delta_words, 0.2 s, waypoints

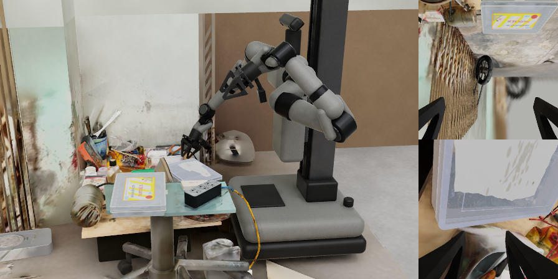R -115 888 2207, -43 85 -31, -55 -52 -65, 41. L 51 408 1569, -77 63 -6, 8 1 -100, 89. Camera 946, 0 34 94, 100 0 0

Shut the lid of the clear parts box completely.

R left 2 down 3 near 2 tipaway 0 open 1
